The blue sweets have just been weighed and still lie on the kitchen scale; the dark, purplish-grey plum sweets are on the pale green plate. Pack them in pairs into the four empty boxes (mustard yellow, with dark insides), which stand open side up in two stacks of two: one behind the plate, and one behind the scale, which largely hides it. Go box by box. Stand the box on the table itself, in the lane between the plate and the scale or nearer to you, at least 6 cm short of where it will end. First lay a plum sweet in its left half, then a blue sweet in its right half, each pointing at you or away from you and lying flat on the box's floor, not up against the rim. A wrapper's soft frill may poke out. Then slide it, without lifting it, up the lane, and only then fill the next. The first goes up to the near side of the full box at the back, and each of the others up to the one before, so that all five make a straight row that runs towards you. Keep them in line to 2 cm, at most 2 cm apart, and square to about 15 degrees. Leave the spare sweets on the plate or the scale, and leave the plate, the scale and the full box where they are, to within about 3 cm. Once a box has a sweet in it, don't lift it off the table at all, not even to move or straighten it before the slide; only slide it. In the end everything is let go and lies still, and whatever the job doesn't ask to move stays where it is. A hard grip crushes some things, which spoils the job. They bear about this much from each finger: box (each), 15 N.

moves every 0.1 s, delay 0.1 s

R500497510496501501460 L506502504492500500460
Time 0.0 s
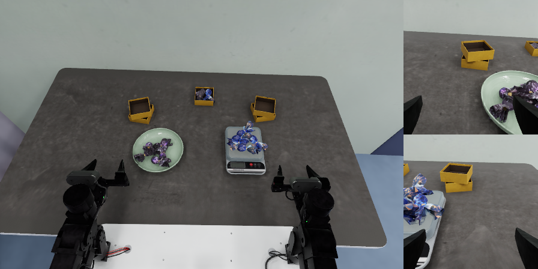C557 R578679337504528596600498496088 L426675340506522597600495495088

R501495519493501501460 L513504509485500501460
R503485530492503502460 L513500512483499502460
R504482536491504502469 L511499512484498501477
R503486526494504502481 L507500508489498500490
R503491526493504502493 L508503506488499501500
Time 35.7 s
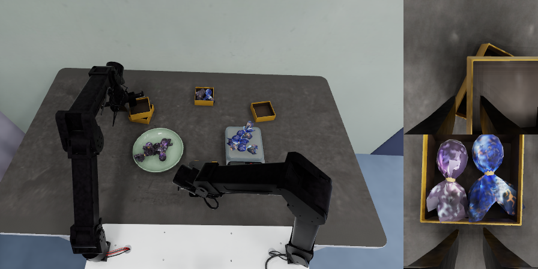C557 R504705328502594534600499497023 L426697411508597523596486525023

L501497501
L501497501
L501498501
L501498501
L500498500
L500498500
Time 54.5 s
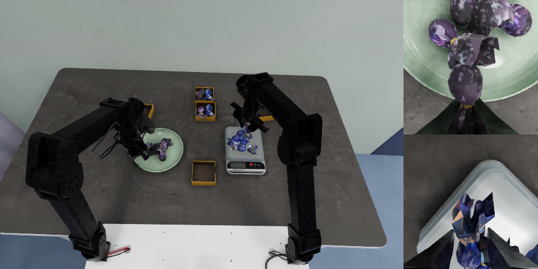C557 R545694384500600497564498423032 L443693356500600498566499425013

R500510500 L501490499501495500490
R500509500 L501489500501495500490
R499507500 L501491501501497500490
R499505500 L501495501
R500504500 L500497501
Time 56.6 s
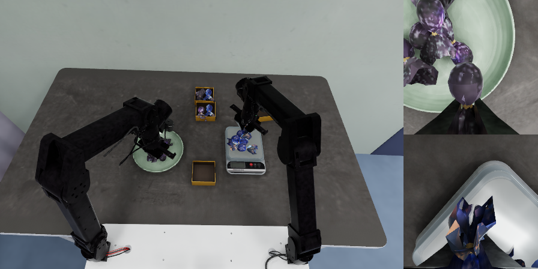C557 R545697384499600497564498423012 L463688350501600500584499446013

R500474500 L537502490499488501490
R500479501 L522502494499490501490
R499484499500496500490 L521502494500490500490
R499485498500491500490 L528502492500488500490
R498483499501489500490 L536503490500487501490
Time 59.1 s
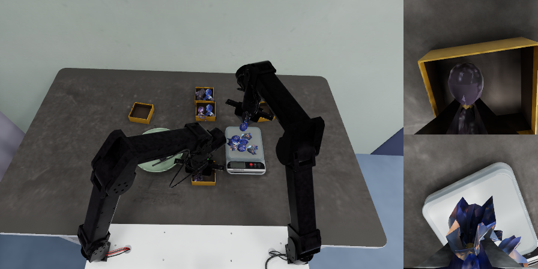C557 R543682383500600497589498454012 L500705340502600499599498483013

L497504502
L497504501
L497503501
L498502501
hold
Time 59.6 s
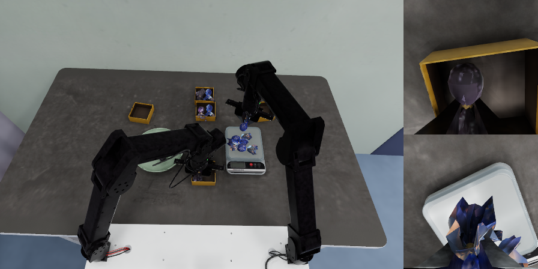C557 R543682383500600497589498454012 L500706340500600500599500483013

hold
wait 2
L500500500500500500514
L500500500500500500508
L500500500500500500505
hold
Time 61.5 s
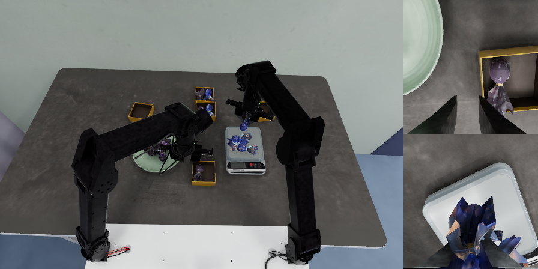C557 R543682383500600497589498454012 L486689347500600500599500489021

R494500494500498500490 L467494514500497499500
R488501487500495500490 L468494514500497499500
R484502485500494501490 L469494514500497499500
R479503482500492501490 L469495513500497499500
R475503477500490501490 L468494514500497499500
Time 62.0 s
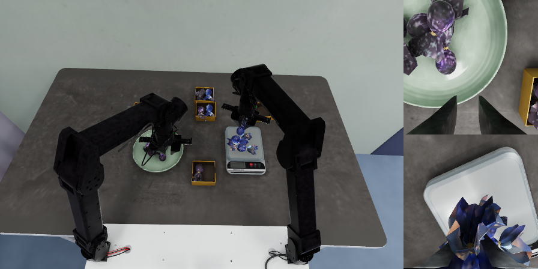C557 R538682377501600496592498460012 L469687355499600500600501496021

R474503476500490501490 L468494514499497499500
R473503476501490501490 L469494513499497498500
R473505476501490500490 L469494514500497498500
R474505477500490500490 L470493514501497498500
R475507477500490500490 L483494508
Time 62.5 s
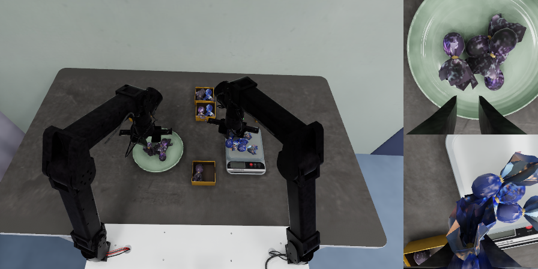C557 R525684364501600496597498476012 L452686362499600500600501504021

R475509475500489500490 L496496502
R476508476501489501490 L504497500
R476511477501490501490 L504497500
R476514478501490501490 L504497500
R477515480500491500490 L503496500
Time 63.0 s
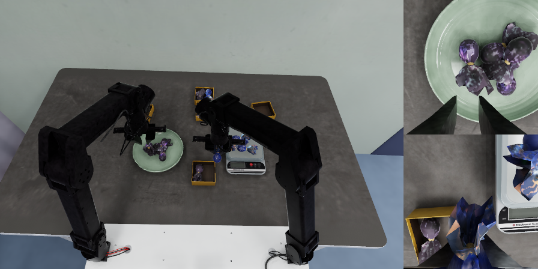C557 R514689351501600497600498493012 L451685363500600500600500504021

R482520484500493500490 L502497500
R488525489500495500490 L501498500
R493521494500497500490
R496518499
R498517501
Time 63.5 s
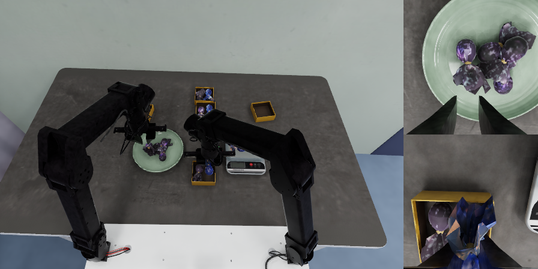C557 R508697346501600497600499501012 L451685363501600500600499503021

R500518501
R500515501
R500512501
R500510500
R500510500
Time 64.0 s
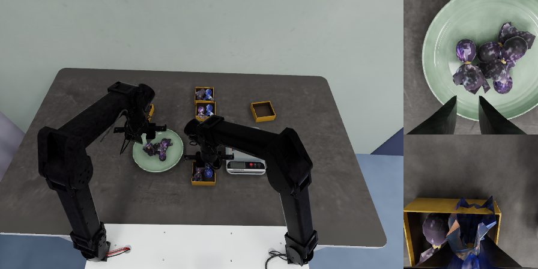C557 R508702346501600497600499501012 L451685363501600500600499503021

R500511500
R500511500
R500508500
R501505500
R501503500
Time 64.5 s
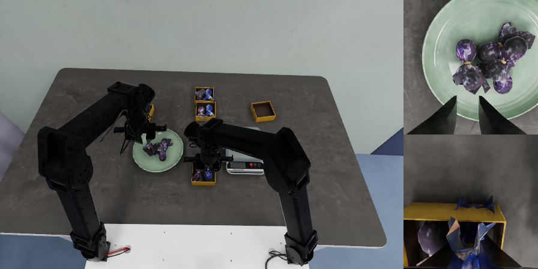C557 R508705346501600497600499501012 L451685363501600500600499503021

R501503500
R501502500
R501502500
R500502500
R500502500
hold
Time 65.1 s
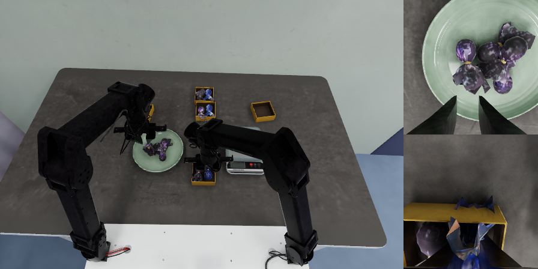C557 R508706346501600497600499502012 L451685363501600500600499503021

hold
hold
R500500500500500500514
R500500500500500500509
R500500500500500500506
hold
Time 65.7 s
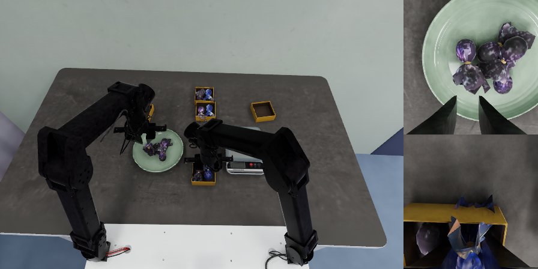C557 R508706346501600497600499502021 L451685363501600500600499503021

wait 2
R500488500
R500475500
R500468497
R500469494
R498480482505501499500
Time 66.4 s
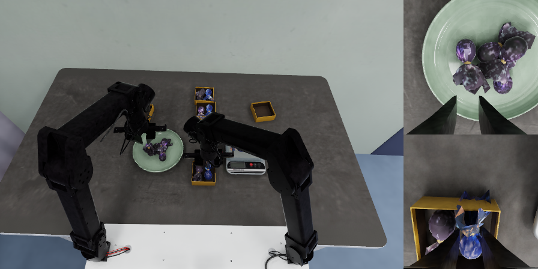C557 R508696346501600498600499502021 L451685363501600500600499503021

R495488471510502499500
R491495466513503500500
R490499468514504501500
R492500476512504501500
R493505483511504501500
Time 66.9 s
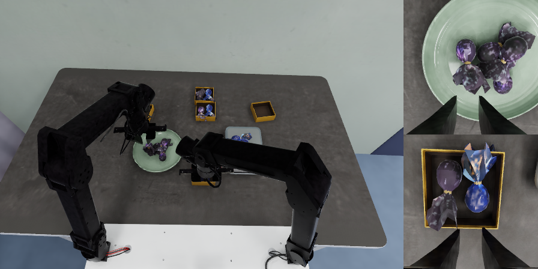C557 R505694330503599514600497501021 L451685363501600500600499503021

R495510488511504501500
R497507494507503501500
R497507500505502502500
R498509505504502502500
R499510504503501501500
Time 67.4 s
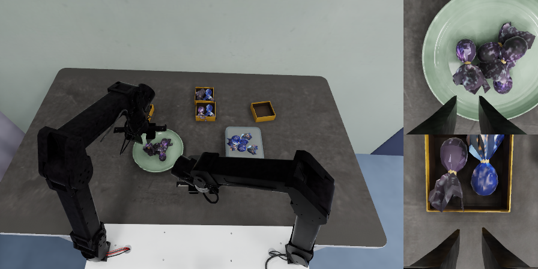C557 R504700327503597524600497498021 L451685363501600500600499503021

R499509503503501501500
R499507503
R499506503
R499506502502500500500
R500507502
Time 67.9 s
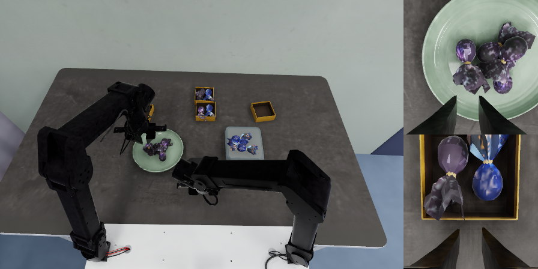C557 R504704328503596527600498498021 L451685363501600500600499503021

R500506502502500500500
R500502501
hold
hold
hold
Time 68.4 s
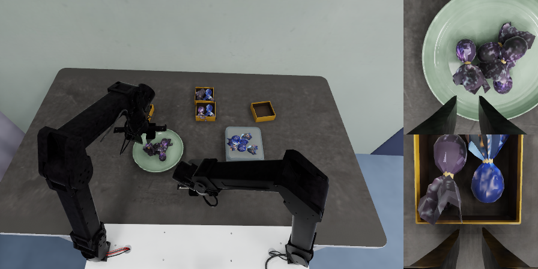C557 R504705328503596528600498498021 L451685363501600500600499503021

R499499505501500500532
R498499509501500500532
R498499512501500500519
R499499513
R500499519
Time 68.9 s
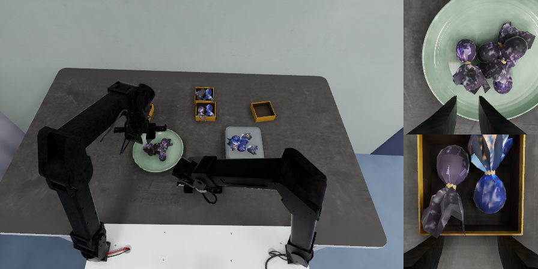C557 R503705332503596528600498498052 L451685363501600500600499503021

R501500526
R501500533
R500500536
R500500533
R500500533
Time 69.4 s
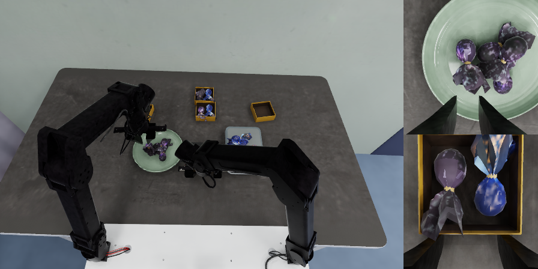C557 R504705348503595530600498497052 L451685363501600500600499503021

R499500534
R500501536
R500501521
R500501521
R499501528
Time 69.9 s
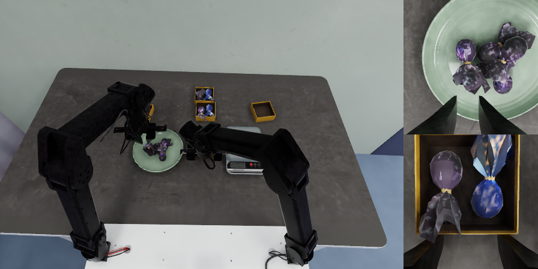C557 R504705362503596529600497497052 L451685363501600500600499503021

R501501536
R502501522
R500501520
R498501527
R499502522
